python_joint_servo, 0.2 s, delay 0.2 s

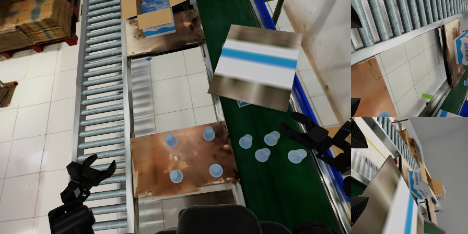R joints 42 -48 -32 -121 -65 14 30, 414 -341 245, 80 57 -16, 51 -80 -30, 71. L joints 27 27 46 -132 15 52 -54, 368 443 185, 76 -31 -56, -37 -93 1, 94. Camera 160 -2 1032, 38 12 -92, -9 -98 -16
right.servo_j([0.737, -0.834, -0.563, -2.114, -1.137, 0.240, 0.526])
right.gripper.move(0.071)
left.servo_j([0.469, 0.469, 0.809, -2.295, 0.262, 0.903, -0.940])
left.gripper.move(0.094)

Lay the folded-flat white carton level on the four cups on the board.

right.servo_j([0.490, -0.804, -0.451, -1.781, -1.473, 0.454, 0.475])
right.gripper.move(0.072)
